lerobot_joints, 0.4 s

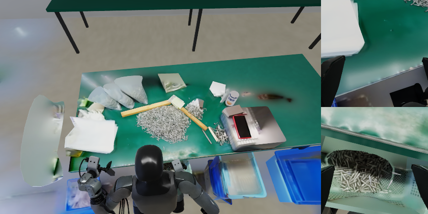R joints 29 -38 23 -51 26 36 -18, 133 -125 20, 66 20 -72, 29 -96 0, 80. L joints 15 39 77 -50 -14 79 -85, 153 286 183, 76 -29 -58, -32 -95 5, 82. Camera -132 -34 1167, 53 -2 -85, -6 -100 -2
{"right_j1.pos": 28.9, "right_j2.pos": -37.8, "right_j3.pos": 23.5, "right_j4.pos": -50.9, "right_j5.pos": 25.5, "right_j6.pos": 36.1, "right_j7.pos": -17.9, "right_grip.pos": 98, "left_j1.pos": 14.8, "left_j2.pos": 39.3, "left_j3.pos": 76.7, "left_j4.pos": -49.9, "left_j5.pos": -13.8, "left_j6.pos": 79.0, "left_j7.pos": -85.4, "left_grip.pos": 100}

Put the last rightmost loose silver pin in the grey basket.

{"right_j1.pos": 31.6, "right_j2.pos": -45.7, "right_j3.pos": 15.4, "right_j4.pos": -50.7, "right_j5.pos": 29.1, "right_j6.pos": 32.2, "right_j7.pos": -9.4, "right_grip.pos": 98, "left_j1.pos": 14.8, "left_j2.pos": 39.3, "left_j3.pos": 76.7, "left_j4.pos": -49.9, "left_j5.pos": -13.8, "left_j6.pos": 79.0, "left_j7.pos": -85.4, "left_grip.pos": 100}
